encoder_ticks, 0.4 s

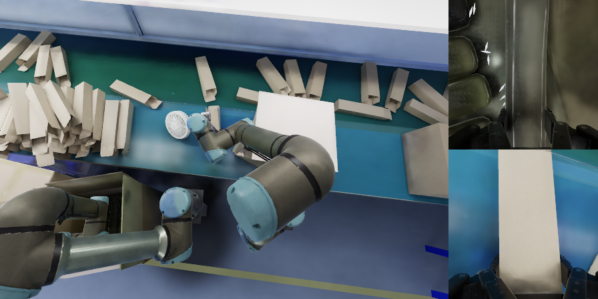R joints 125 -77 126 -148 -106 206, 362 109 56, 27 -15 -95, 12 -97 19, 69. L joints 187 -46 125 -172 -76 12, -254 673 -150, -25 1 -97, -96 7 25, 47. Camera -40 34 972, 34 2 -94, 7 -100 1
3473,1176,3485,363,842,4392,69,4173,1528,3468,91,1180,2186,47

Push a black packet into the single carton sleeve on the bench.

3437,1206,3419,343,884,4166,68,4127,1298,3506,292,1182,2140,7
